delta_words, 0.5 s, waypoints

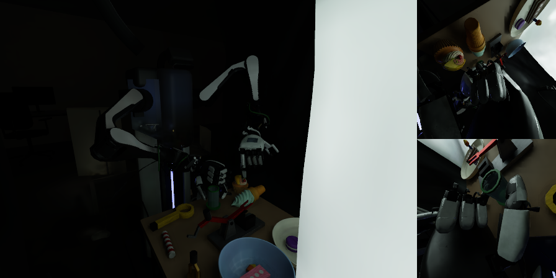R 19 347 586, 7 74 -67, -100 1 -10, 37, tips 48 101 62, 50 39 69, 27 74 -2, 39 71 -18, 48 69 -36. L 148 322 723, -52 85 -6, -17 -17 -97, 77, tips 29 -132 64, 35 -24 75, 25 -74 9, 40 -72 -4, 57 -69 -15. Camera 411, 0 25 97, 100 0 0

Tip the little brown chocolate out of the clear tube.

R down 19 away 5 tipnear 2 close 37l500500500 L left 3 down 1 tipaway 0 open 6t500501500i500500500
